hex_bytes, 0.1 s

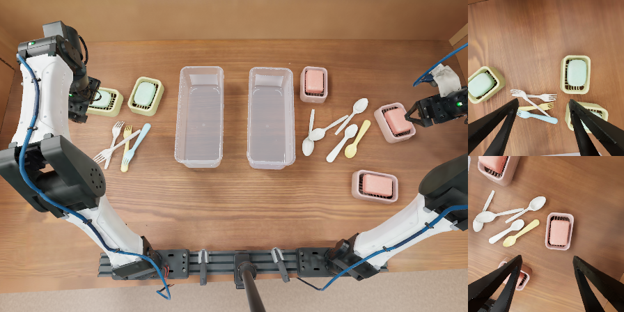R 504 621 320, -12 96 26, 94 2 34, 76. L -411 627 337, -40 91 2, 15 4 99, 75. Camera 786, 0 95 30, 100 0 0

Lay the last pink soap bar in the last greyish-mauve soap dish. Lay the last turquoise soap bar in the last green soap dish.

8008057FF8008008003397FC80080880080080031D
